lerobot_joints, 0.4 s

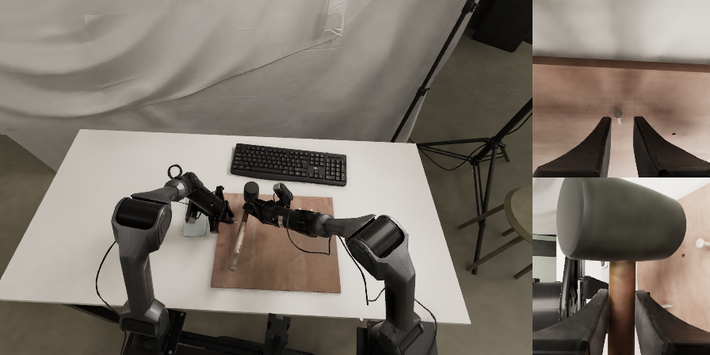R joints 47 118 -57 -38 -31 102, 346 81 99, 43 77 -47, -5 -50 -86, 18. L joints -2 116 -63 -44 49 -67, 338 150 37, -1 -47 -88, 100 2 -2, 16. Camera -104 15 946, 56 2 -83, 5 -100 1
{"right_j1.pos": 47.1, "right_j2.pos": 118.3, "right_j3.pos": -57.2, "right_j4.pos": -38.4, "right_j5.pos": -31.2, "right_j6.pos": 101.7, "right_grip.pos": 19, "left_j1.pos": -1.7, "left_j2.pos": 116.3, "left_j3.pos": -63.4, "left_j4.pos": -43.8, "left_j5.pos": 48.6, "left_j6.pos": -67.1, "left_grip.pos": 16}

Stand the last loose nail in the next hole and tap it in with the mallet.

{"right_j1.pos": 47.2, "right_j2.pos": 118.2, "right_j3.pos": -57.1, "right_j4.pos": -39.0, "right_j5.pos": -30.8, "right_j6.pos": 102.0, "right_grip.pos": 0, "left_j1.pos": -2.0, "left_j2.pos": 116.6, "left_j3.pos": -63.4, "left_j4.pos": -44.2, "left_j5.pos": 48.2, "left_j6.pos": -67.0, "left_grip.pos": 16}
